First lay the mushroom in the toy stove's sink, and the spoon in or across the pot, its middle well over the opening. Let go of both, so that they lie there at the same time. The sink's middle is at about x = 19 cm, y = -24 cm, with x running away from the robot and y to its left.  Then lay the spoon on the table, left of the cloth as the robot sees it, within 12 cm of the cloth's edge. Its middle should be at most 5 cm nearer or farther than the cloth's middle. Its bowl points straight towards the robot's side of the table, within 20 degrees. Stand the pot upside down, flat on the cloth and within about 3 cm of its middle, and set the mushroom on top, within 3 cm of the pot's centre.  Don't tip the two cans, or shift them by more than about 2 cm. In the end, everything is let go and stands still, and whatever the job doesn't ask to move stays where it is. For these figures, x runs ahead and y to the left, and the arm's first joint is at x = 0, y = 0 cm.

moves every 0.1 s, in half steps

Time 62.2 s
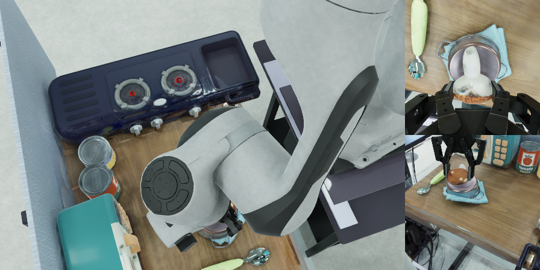C566 R509695301525595518442500581051e553544336

R504502501
R502500501
hold
hold
hold
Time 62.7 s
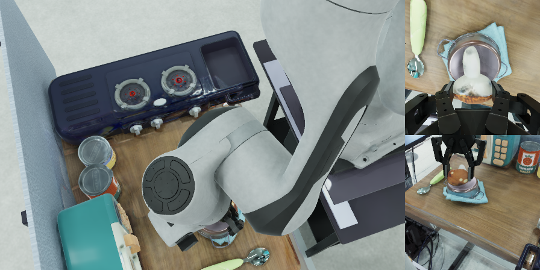C566 R510695302525595518442500581051e553544336

R500502500500502500527
R500502500500502500527
R500502500500502500527
R501502498498500499520
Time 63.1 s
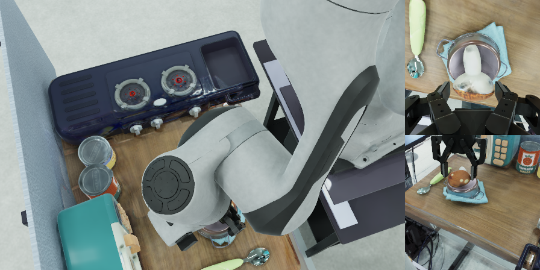C566 R510695302525595518442499582071e553544336

R501502498498500499512
hold
R501496498
R499492497
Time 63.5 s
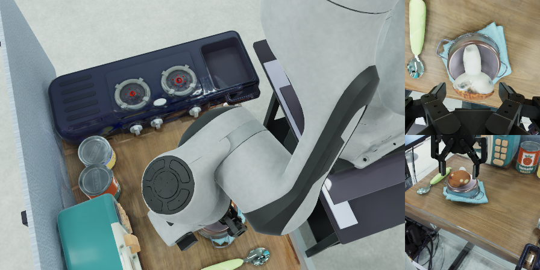C566 R510695302525595518442499582078e553544335

R497472497
R493454497
R484422496
R479394494
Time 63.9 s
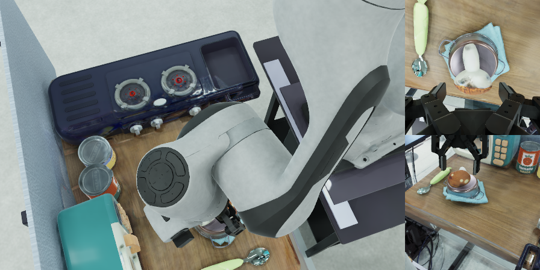C566 R508691301525595516444501583078e559543335

R474380490503494499500
R473376487502494501500
R479398487500494500500
R487422490499494497500
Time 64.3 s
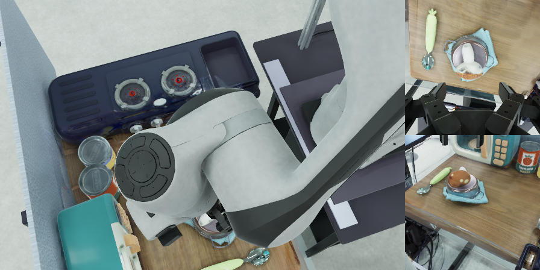C566 R504675300523596518444498583078e572541332

R495452496498494495500
R501474498498494493500
R503486497497496492500
R504492495497496492500
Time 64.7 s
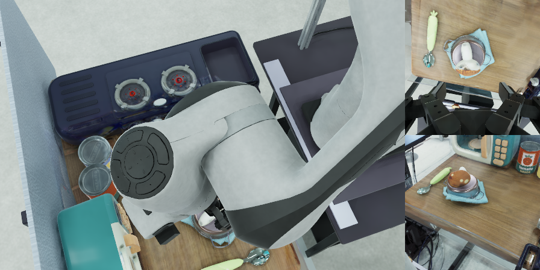C566 R503671300522596519444497582078e576541332

R504492495497496492500
R504492495497496492500
R502492494498496495500
R500494496
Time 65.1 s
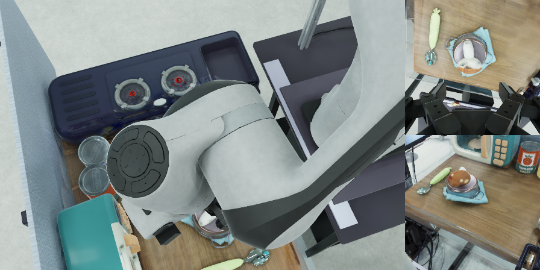C566 R504671300524595518442499582078e576541332

R500498496
hold
hold
hold
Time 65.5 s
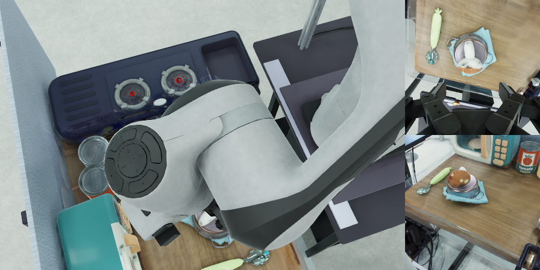C566 R504670300525595518442500581078e576541332

hold
hold
hold
hold
